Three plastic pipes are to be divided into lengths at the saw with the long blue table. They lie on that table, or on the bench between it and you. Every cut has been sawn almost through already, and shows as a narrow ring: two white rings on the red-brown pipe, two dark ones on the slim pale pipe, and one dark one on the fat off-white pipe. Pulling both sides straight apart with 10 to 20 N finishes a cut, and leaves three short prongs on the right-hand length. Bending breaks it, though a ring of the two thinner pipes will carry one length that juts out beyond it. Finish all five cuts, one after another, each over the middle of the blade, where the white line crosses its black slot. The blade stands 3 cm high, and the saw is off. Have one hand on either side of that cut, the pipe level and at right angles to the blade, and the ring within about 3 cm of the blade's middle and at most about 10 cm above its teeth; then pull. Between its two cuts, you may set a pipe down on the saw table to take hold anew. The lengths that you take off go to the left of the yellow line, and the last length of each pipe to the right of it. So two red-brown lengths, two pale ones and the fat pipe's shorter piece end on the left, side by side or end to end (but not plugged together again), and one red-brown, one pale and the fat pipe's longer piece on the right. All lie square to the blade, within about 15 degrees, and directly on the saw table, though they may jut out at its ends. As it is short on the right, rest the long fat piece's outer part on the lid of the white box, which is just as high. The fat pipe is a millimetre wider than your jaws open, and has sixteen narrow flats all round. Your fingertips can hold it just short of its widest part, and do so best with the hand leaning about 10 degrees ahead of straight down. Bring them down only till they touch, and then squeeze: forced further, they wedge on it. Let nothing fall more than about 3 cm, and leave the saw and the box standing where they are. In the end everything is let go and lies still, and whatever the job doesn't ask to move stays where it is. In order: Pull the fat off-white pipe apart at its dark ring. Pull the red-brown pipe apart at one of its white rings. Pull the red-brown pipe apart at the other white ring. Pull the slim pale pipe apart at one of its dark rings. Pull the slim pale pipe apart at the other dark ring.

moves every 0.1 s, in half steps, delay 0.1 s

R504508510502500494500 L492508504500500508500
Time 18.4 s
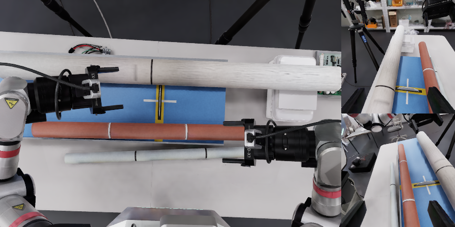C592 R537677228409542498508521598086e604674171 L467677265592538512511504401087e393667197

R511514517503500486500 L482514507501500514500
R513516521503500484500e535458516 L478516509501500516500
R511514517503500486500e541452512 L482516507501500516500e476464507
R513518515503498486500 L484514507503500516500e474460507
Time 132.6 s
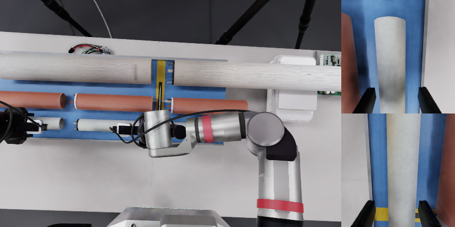C592 R482731233481598498504503600058e555651235 L380730238519598496496496400059e378620197

R500472504 L512470503
R504474502 L518476503
R508476502 L524482503
R508482502 L524486505
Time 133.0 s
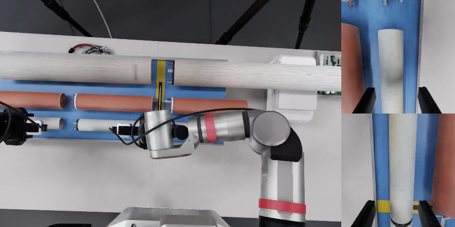C592 R483727233481598498504503600058e557649236 L384725237519598495496496400059e378616196

R508486504 L524490505
R510490501 L528496505
R510490501 L530498502
R510490501 L530498502
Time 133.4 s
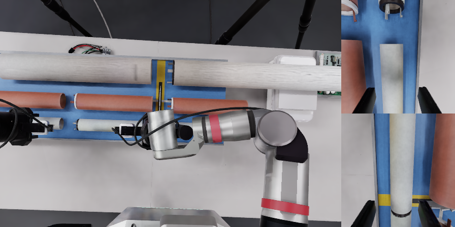C592 R485725233481598498504503600058e559647236 L389724237519598496496496400059e379615196

R506492502 L524498503
R506494502 L524498503
R506496502 L528498503
R508496502 L532498502
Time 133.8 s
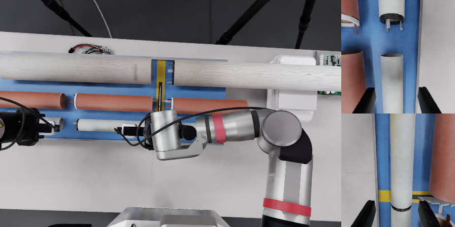C592 R487724233481598498504503600058e561647236 L394724237519598496496496400059e379615196

R508498500 L530500504
R508498500 L530500504
R508498500 L534500502
R508498502 L534500502
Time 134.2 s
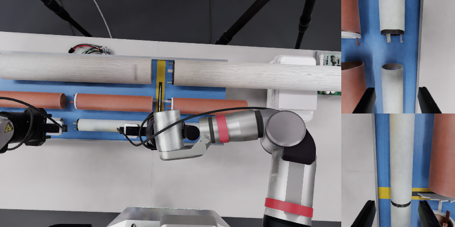C592 R489724233481598498504503600058e563646236 L400724237518598496497496400059e379615196

R508500502 L534500502
R504500500 L522498505
R510500499 L522498505
R518500499 L526500503
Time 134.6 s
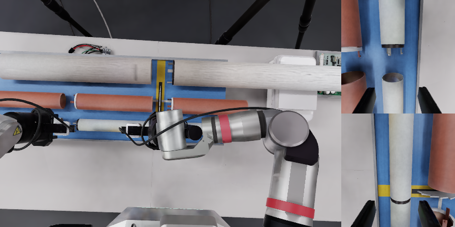C592 R490724233480598498505503600058e565646236 L404724237518598496497497400059e379616197

R522502499 L534500500
R520502499 L534500502
R522500499 L534500502
R522500499 L532500502
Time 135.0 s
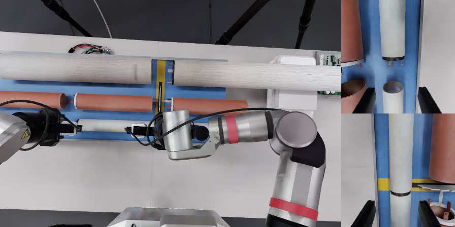C592 R495724233481598498505503600058e569645235 L410724237519598496497496400059e379617198

R522502499 L532500502
R520502499 L534500502
R512500499 L522498503
R514500499 L522498503
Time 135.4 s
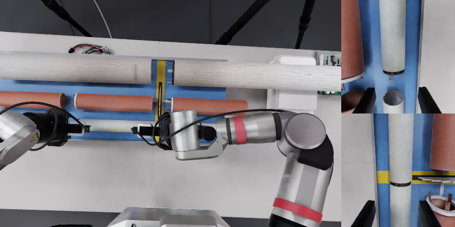C592 R499724233481598498505503600058e573645234 L416725236519598496496496400059e379619199

R518500499 L526500503
R522502499 L534500500
R522502499 L532498500
R524502499 L534498502
